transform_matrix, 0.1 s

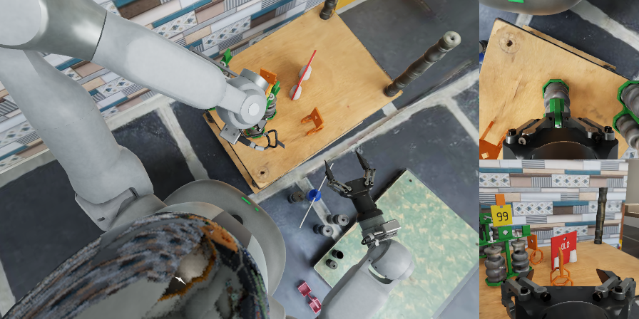R 458 -100 499, 52 84 -17, 85 -53 -1, 97. L 364 164 512, 27 5 -96, -16 99 1, 8. Camera 128 8 1257, 16 14 -98, 67 -75 0
right matrix: 0.094 0.850 0.518 0.458 0.139 -0.527 0.839 -0.100 0.986 -0.006 -0.168 0.499; gripper: 0.097
left matrix: -0.950 -0.161 0.267 0.364 -0.153 0.987 0.053 0.164 -0.272 0.010 -0.962 0.512; gripper: 0.008

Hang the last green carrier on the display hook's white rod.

right matrix: 0.093 0.850 0.519 0.458 0.140 -0.527 0.838 -0.100 0.986 -0.005 -0.168 0.499
left matrix: -0.950 -0.162 0.267 0.361 -0.153 0.987 0.052 0.176 -0.272 0.009 -0.962 0.513; gripper: 0.000
